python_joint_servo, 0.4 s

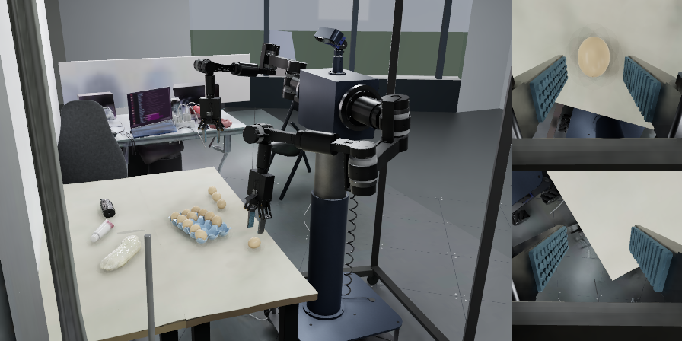R joints 9 8 -98 92 99 -44, 378 -497 204, 0 -1 -100, 87 -50 0, 56. L joints 6 56 -93 102 -85 104, 409 206 79, 13 4 -99, 29 -96 0, 51. Camera 941 1678 867, -32 -88 -34, -94 34 0
right.servo_j([0.164, 0.146, -1.713, 1.612, 1.732, -0.761])
right.gripper.move(0.056)
left.servo_j([0.105, 0.974, -1.618, 1.788, -1.484, 1.813])
left.gripper.move(0.051)

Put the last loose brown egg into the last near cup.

right.gripper.move(0.058)
left.servo_j([0.136, 0.977, -1.597, 1.813, -1.466, 1.828])
left.gripper.move(0.052)
